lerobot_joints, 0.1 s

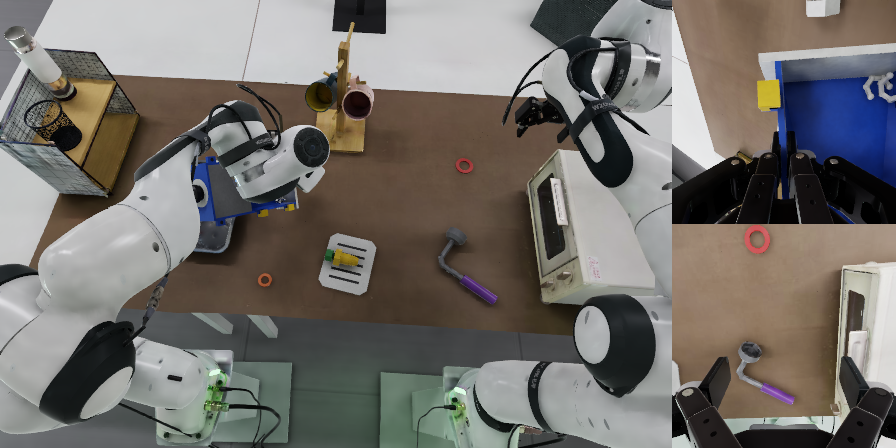R joints 0 -6 -3 -103 2 98 2, 534 -420 319, 2 4 -100, -9 -100 -4, 87. L joints -13 -11 -22 -131 38 125 25, 505 208 207, 44 40 -80, -85 -10 -52, 7. Camera -40 12 1045, 41 1 -91, 6 -100 1
{"right_j1.pos": -0.4, "right_j2.pos": -6.2, "right_j3.pos": -3.3, "right_j4.pos": -103.2, "right_j5.pos": 2.4, "right_j6.pos": 98.1, "right_j7.pos": 1.7, "right_grip.pos": 99, "left_j1.pos": -12.8, "left_j2.pos": -10.9, "left_j3.pos": -22.2, "left_j4.pos": -130.9, "left_j5.pos": 37.5, "left_j6.pos": 124.7, "left_j7.pos": 24.9, "left_grip.pos": 8}

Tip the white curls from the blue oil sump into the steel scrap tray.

{"right_j1.pos": -0.4, "right_j2.pos": -6.2, "right_j3.pos": -3.3, "right_j4.pos": -103.2, "right_j5.pos": 2.4, "right_j6.pos": 98.1, "right_j7.pos": 1.7, "right_grip.pos": 99, "left_j1.pos": -12.0, "left_j2.pos": -14.1, "left_j3.pos": -19.3, "left_j4.pos": -131.1, "left_j5.pos": 36.6, "left_j6.pos": 122.6, "left_j7.pos": 34.9, "left_grip.pos": 0}
